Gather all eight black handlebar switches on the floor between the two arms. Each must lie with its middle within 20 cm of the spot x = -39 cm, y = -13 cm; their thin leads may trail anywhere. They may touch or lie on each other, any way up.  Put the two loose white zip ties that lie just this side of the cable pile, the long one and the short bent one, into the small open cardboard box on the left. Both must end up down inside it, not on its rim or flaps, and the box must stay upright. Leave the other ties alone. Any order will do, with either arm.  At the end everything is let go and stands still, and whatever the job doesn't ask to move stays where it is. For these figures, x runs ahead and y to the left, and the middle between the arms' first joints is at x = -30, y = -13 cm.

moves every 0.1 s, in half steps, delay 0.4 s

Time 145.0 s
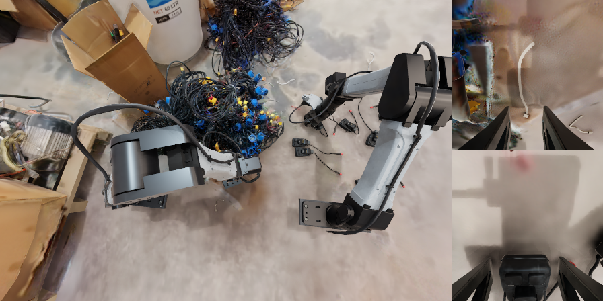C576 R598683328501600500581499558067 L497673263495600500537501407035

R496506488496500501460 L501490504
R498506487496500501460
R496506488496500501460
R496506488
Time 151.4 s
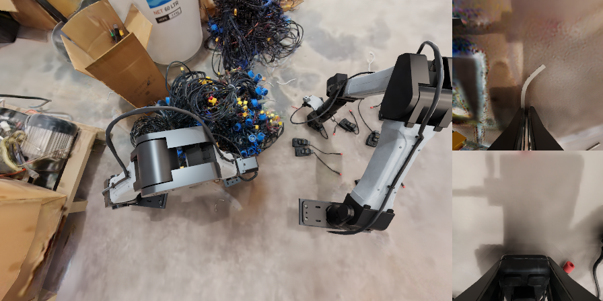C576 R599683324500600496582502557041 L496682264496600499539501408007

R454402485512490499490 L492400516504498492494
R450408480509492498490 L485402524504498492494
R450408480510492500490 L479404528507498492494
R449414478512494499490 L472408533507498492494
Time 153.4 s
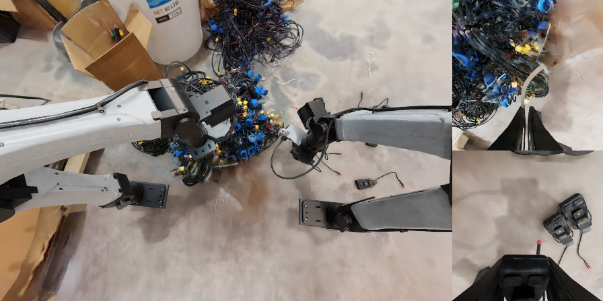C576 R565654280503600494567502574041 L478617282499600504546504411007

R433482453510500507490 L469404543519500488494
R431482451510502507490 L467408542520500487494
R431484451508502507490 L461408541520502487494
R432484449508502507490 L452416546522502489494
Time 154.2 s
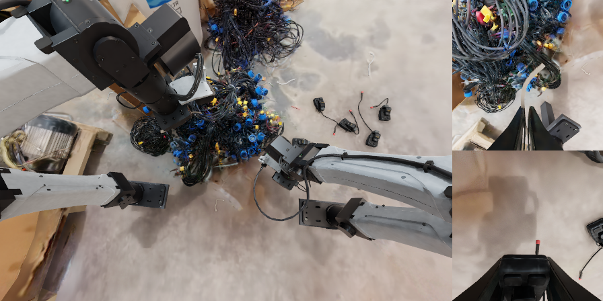C576 R548653259506600497558499581041 L468593295504599512550508414007

R427484442506502511490 L435470553513504498494
R421484441503502510490 L437476552512504496494
R417484439503502510490 L443478555512504493494
R416484438503502510490 L446482558512504493494
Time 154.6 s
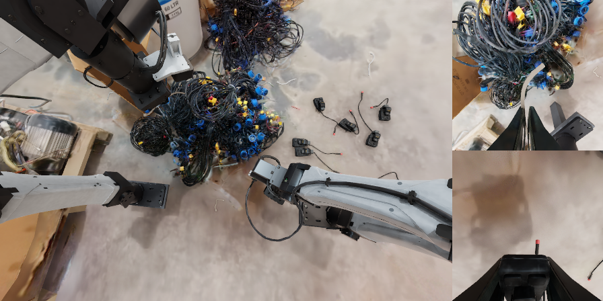C576 R540653247507600499553497585041 L457586306505598518555512417007

R418484434503502510490 L446486558512504493494
R418486434500502510490 L446486558512506493494
R420488433500500510490 L449484558512506493494
R424498432500500510490 L449482558515504494494
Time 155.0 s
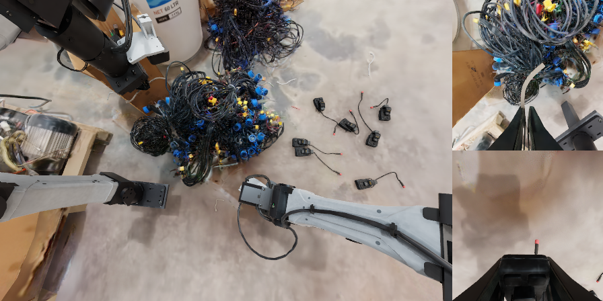C576 R533653239506600501550496587041 L446585314505598521557514419007

R427508429499498508490 L449482558515504494494
R433522433499500508490 L447482559515504494494
R429530435498500511490 L447482559515504494494
R432538439498498511490 L447484559515504494494
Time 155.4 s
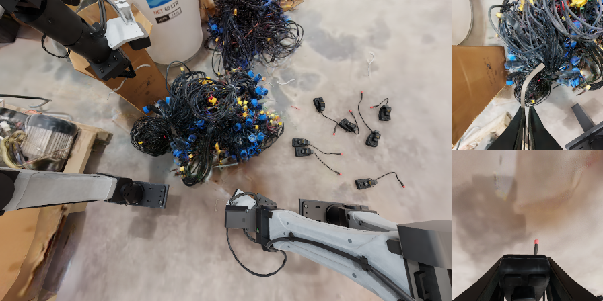C576 R524654229505600502547496588041 L435585323506597524560515421007

R436542441499498508490 L447482559516502491494
R443548447499498508490 L447482562517502492494
R447552452497498510490 L448482561517502492494
R457554465497500510490 L448482561515502494494
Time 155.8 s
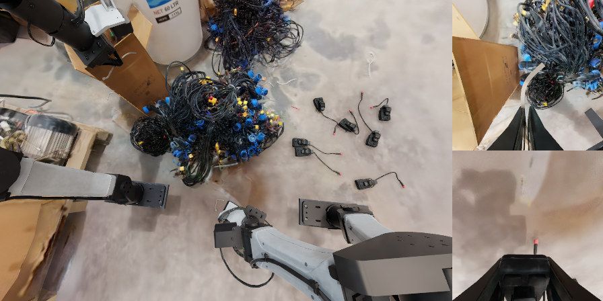C576 R517662219506600503544495590041 L423585334508595529562518424007

R464556472498500507490 L448480561515502494494
R468544477498500507490 L447480562517502492494
R469536478499500508490 L445480561517502492494
R468514477497500510490 L447480562517502492494
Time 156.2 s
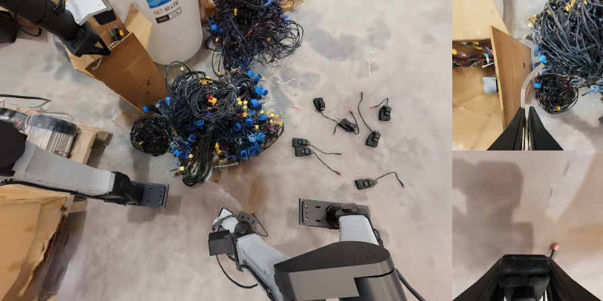C576 R513673214506600503543495590041 L414586343510594533565519426007

R469498478497500510490 L450480560515502494494
R467490480497498510490 L468482541511502494494
R464488479497498510490 L476482531511502494494
R464488479497498510490 L479480528511502494494
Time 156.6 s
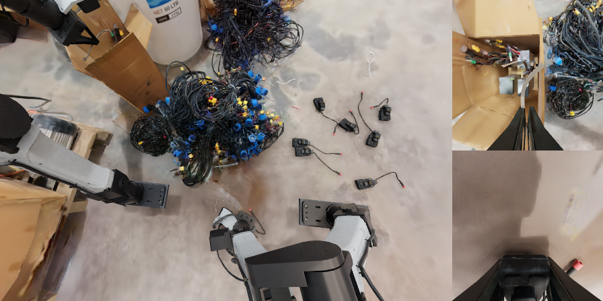C576 R513682214507600503543494590041 L403586353511592537567520429007

R464488479497498510490 L476480528511502494494
R475490484498500507490 L480484523509502496494
R487492490 L489486516508502497494
R491494494498500504518 L494482512506502498494
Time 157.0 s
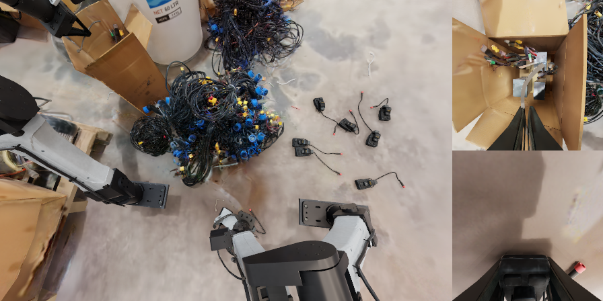C576 R512683213506600503543495590041 L396585361513590542569522431007

R492494496498500504518 L494480512506502498494
R492494496500500503515 L491482514508502497494
R495494496 L488486514508502497494
R496494498 L490488513505502496494
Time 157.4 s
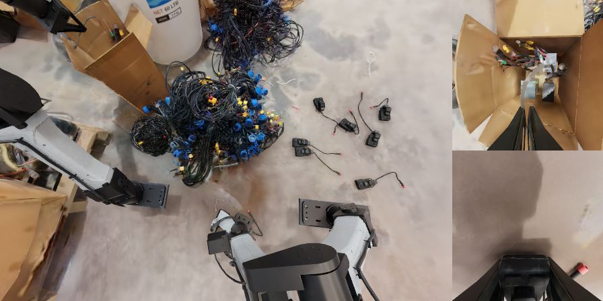C576 R510683212504600503543496590042 L393586364514589543569522432007

R497496500 L491486512505502496494
R497496500 L496484508506502498494
R497496500 L500484503506502498494
R497496500 L501482502506502498494
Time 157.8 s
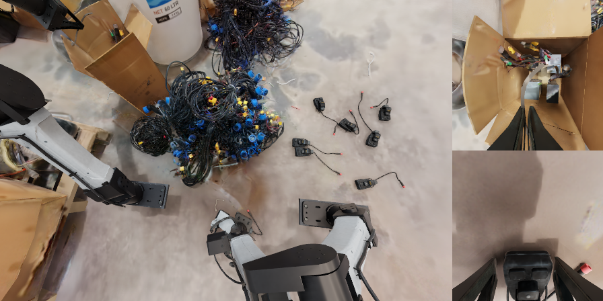C576 R509682211503600503543496590058 L390585366514589544570522432007

R497496500 L501484502506502498494
R498496501 L501484502506502498494
L503484500506502498495
L501484502
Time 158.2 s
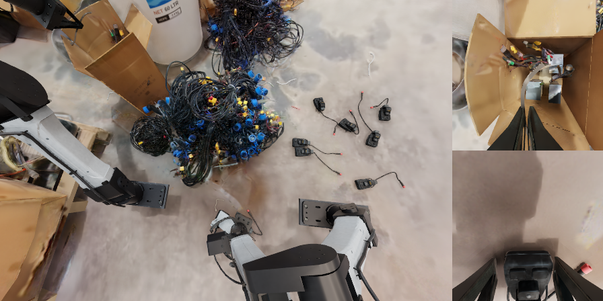C576 R509682211503600503543496590058 L390586367514589544570522432007

L501486502
L501486502
L500488500
L500488500
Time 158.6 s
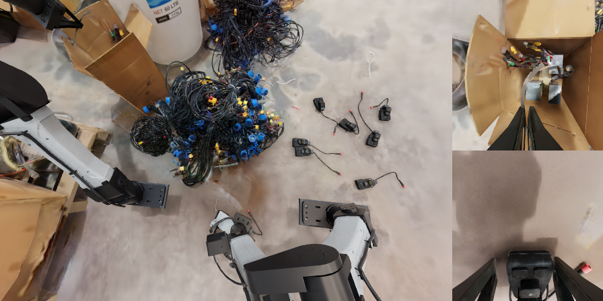C576 R508682211502600502543497590058 L390585367515588544570522432007

L500490500
L500490500
L500490500
L500490497
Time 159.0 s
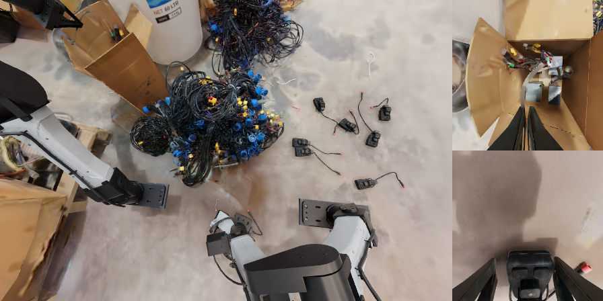C576 R508682211502600502543497590058 L390585367516588545570522432007

L500492497
L500494497
L500494497
L500498497
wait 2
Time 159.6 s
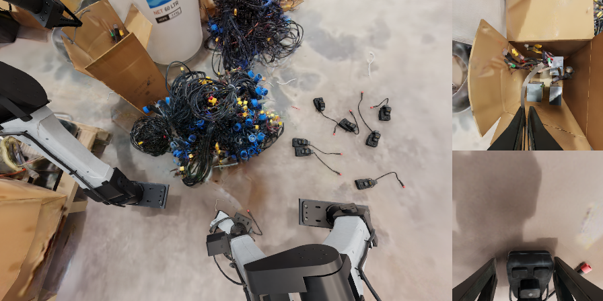C576 R508682211502600502543497590058 L390584368516588545570523432007

hold
hold
hold
hold
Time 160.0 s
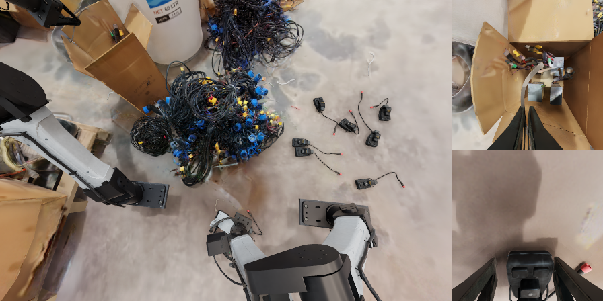C576 R508682211502600502543497590058 L390583367516587546569523432007

R503470500 L512530496492502499495
R504440502 L524558495484506499495
R501428504 L531570494480508500495
R510432517500498503500 L529582496474508499495
R529440533499496498500 L532594499470508500495
R542446546499494496500 L527612500463506497495
R543462555500492497500 L520632497459504498495
R548480561500488497500 L514632499461504501495
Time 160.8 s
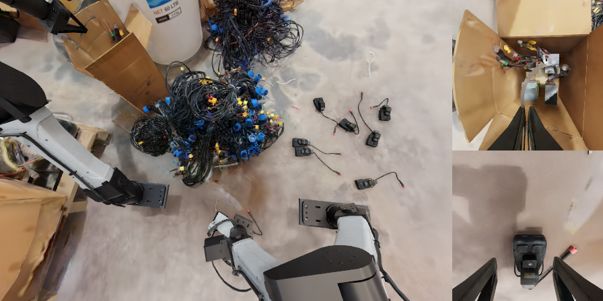C576 R507672211500600502543498590058 L391589366517589541569519430007

R559492566499488496500 L513618498465504503495
R561500569499486496500 L514612495466504505495
R560502567500484497500 L512612496469504506495
R552504566500482500500 L509608496470504507495
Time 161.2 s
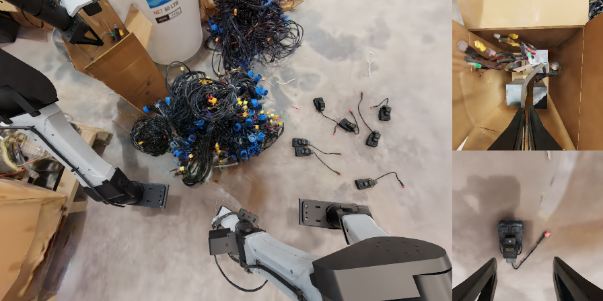C576 R512662218500600502542498591058 L395601365520594528567508426007

R555504567499482498495 L508590494474502505495
R555504567499482498495 L508576494478502504495
R553504565499480498500 L508562497482502503495
R553506565500480500500 L507548500487500502495
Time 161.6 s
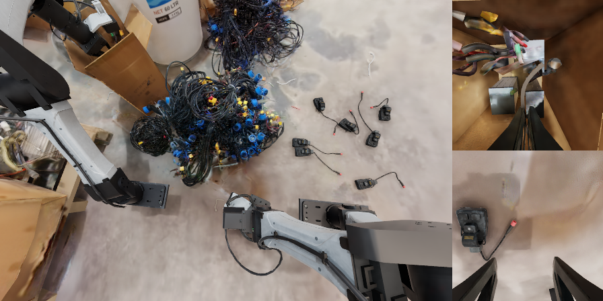C576 R523661230502600502540498592058 L396615364519597514566499425007

R555506567500478500500 L507542500487500502495
R555506564499478498500 L509538498490500503495
R555504564499478498500 L510536500490500503517
R555506564499478498500 L510536497488500501517
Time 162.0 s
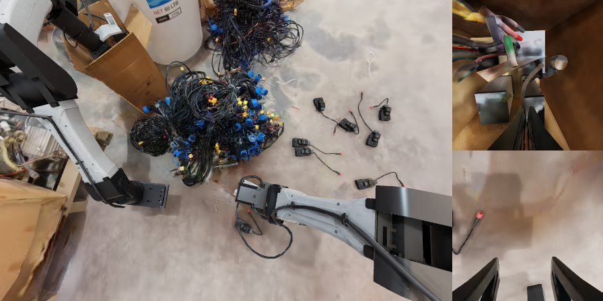C576 R532661244502600501537498593053 L396622363518598507565494424007

R555506561500476500500 L510536497488500501512
R559506559500476500494 L506514501496500501500
R563504555499476498494 L500484503504498499500
R564504552499476498500 L496458505512498499500
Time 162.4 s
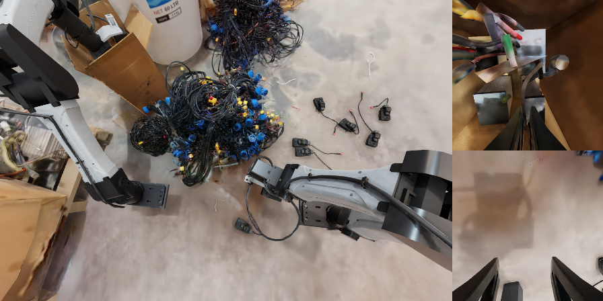C576 R540661254502600501534499594053 L397623363517598506565494424016

R566506548499476498500 L493430508520498497500
R567508547499476498500 L494400509528498497500
R569510546499476498500 L496378511534498495500
R567514547499476498500 L492372509536498495500
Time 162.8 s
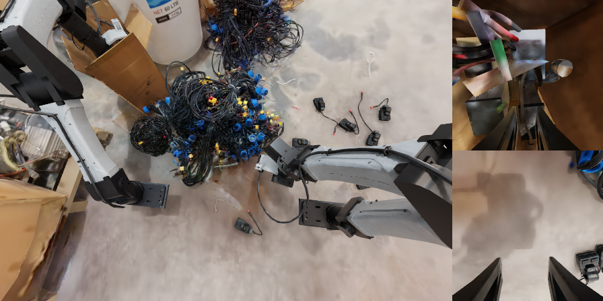C576 R550661265501600501530499595048 L398626363517599503565491424022

R567520550499476498500 L486378505534498495500
R565526551497476500500 L487388502532498496500
R565528551497476500500 L487388500533498498500
R564530549497476500500 L487380500534498499500
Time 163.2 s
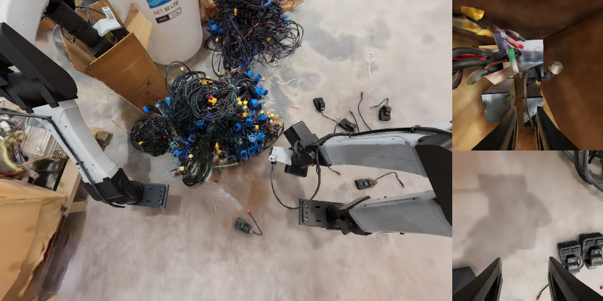C576 R561661273501600501526499597048 L398616365517598513565499424022

R564530549497478500500 L488376494534500499500
R559530546497480500500 L504390475530504503500
R557530543497480500500 L521400457526506505500
R546528535497482500500 L531414447521508504500
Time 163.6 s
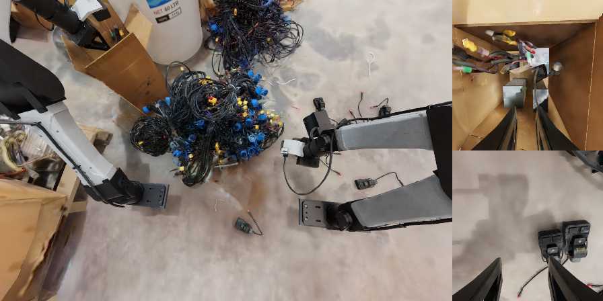C576 R573663281500600501520499598048 L396602366517595527567509426022

R527522520497486500500 L540438440512512506500
R512518509497490500500 L551466437506514508500
R503516500496492501500 L561484432500516507500
R503516500 L559486429500516510500
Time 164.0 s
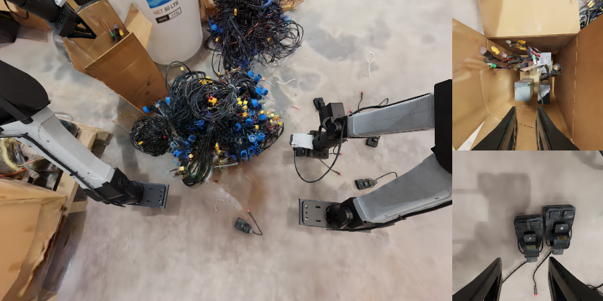C576 R584667290500600501514499599048 L396587362514591539567520429022

R503516500 L555480429501514512500
R503516500 L552480429501514512500
R502512499 L552482429501514512500
R501506502 L549486429500514510500
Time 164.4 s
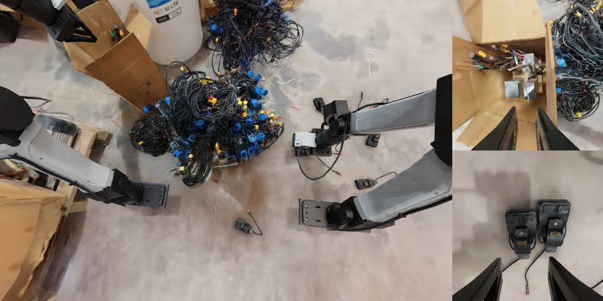C576 R585667291500600501510499599048 L404585353515591538563521425022

L551490427500512510500
L551492427497512510500
L551492425497510510500
L548494424496508508500
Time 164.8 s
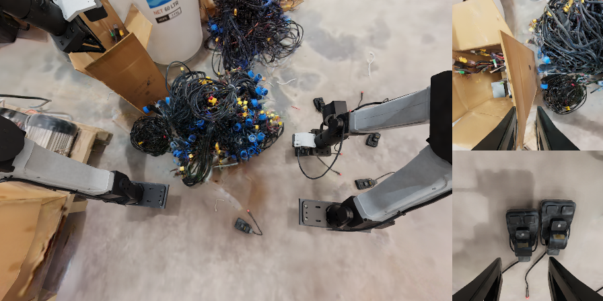C576 R585669291500600499509501600048 L414583342514593535556522420022

L547494423496508508500
L547496425496508508500
L547496425496508508506
L547498425496506508506
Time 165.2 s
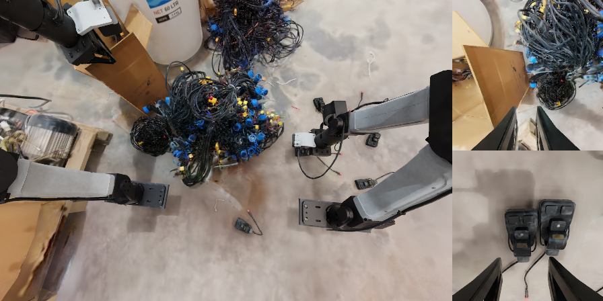C576 R585669291500600499509501600048 L423582332512594532547523415022

L545498427496506508500
L543500428498504507500
L543500428499504506500
L542500426498504504500
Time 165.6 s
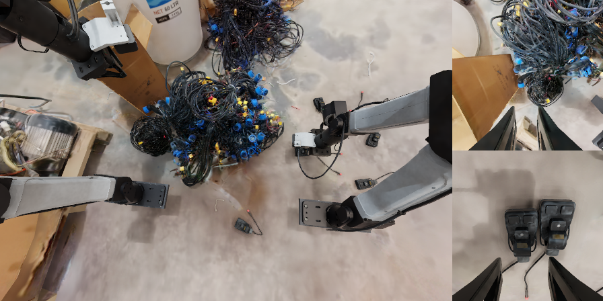C576 R585669291500600499509501600048 L434582319511595528538522410027

L541500427500504503500
L542504429501502502500
L542506429501502502505
L539508429500502503505
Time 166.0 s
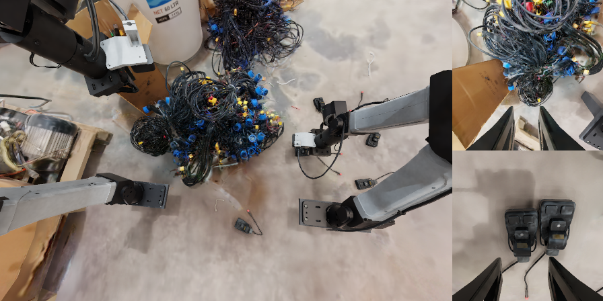C576 R585669291500600499509501600048 L444581308510596525531521407027

L537516433498500504500
L535522434496500505500
L531534437495500506500
L529542441493498508500
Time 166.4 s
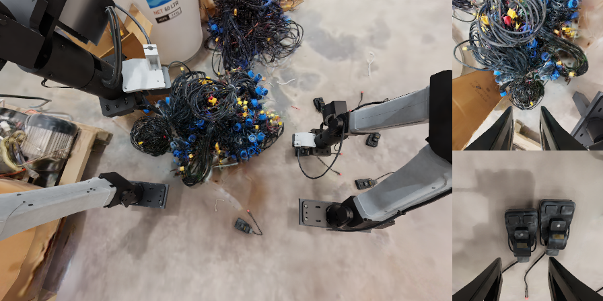C576 R585669291500600499509501600048 L453581298511596525524521405030

L525552446492498509500
L525558454492498509500
L523568458492498509500
L520574460491498512500
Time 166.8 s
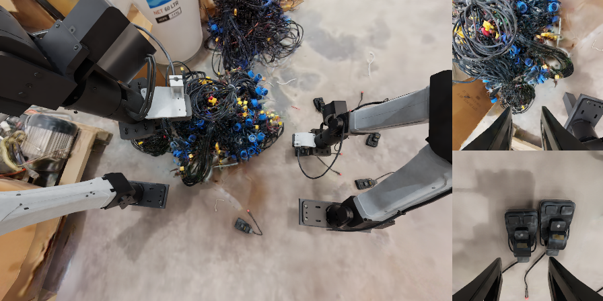C576 R585669291500600499509501600048 L462586285510598520517518403031

L516574458493500510500
L516574458493500508500
L515574456495500506500
L513576458495500506500
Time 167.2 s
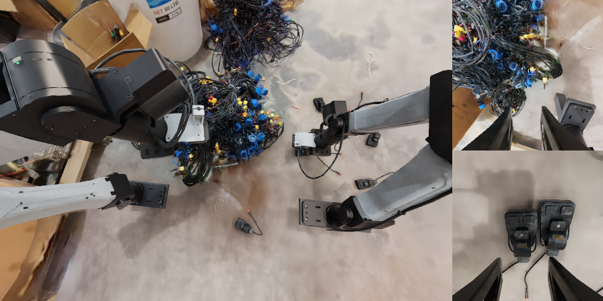C576 R585669291500600499509501600048 L468596277507599515513514402031

L512576456495500506500
L511576454495502506500
L511576454495502506500
L509576456495502506500
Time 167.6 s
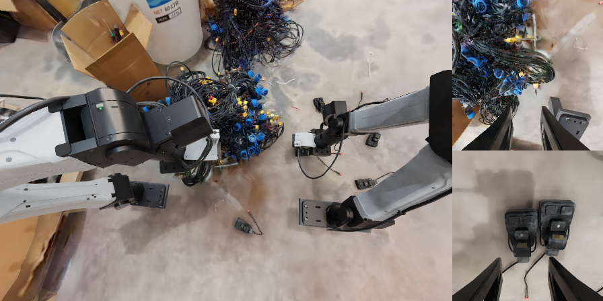C576 R585669291500600499509501600048 L473607271505599512509512401031

L508576454493502508500
L507576452492502506500
L507576452492502506500
L506576451492502506500
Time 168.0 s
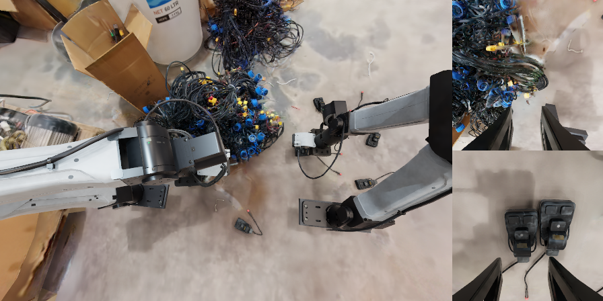C576 R585669291500600499509501600048 L477617264504599511506511401031

L506576451493502508500
L506574451493502508500
L504574452492502506500
L504574455492502506500
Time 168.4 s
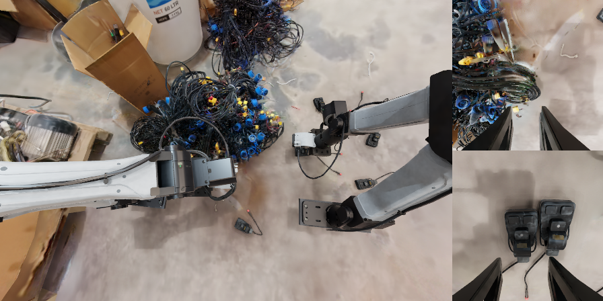C576 R585669291500600499509501600048 L481631257503600508501508400031

L501576454493502508500
L501576454493504508500
L499576456493504508500
L497572462495502506500
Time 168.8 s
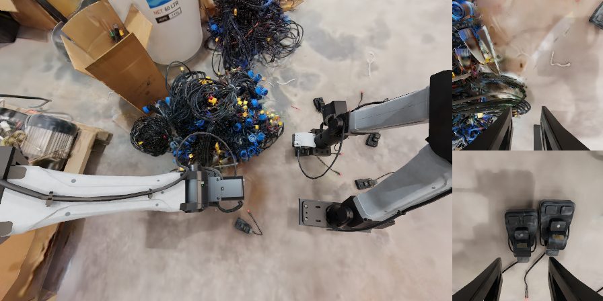C576 R585669291500600499509501600048 L486642249502600506498506400031

L491552474495500506500
L491544482496500505500
L495540484
L495542484
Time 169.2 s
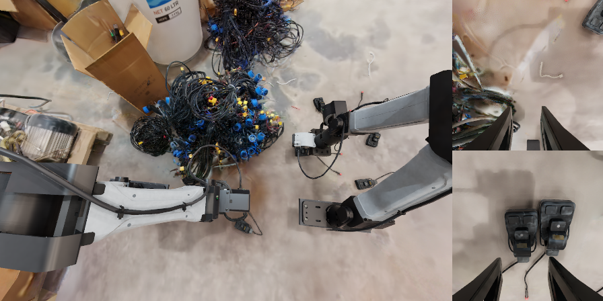C576 R585669291500600499509501600048 L489655242501600504494504400031

L495534486495500504500
L496522491
L498518491
L501516492
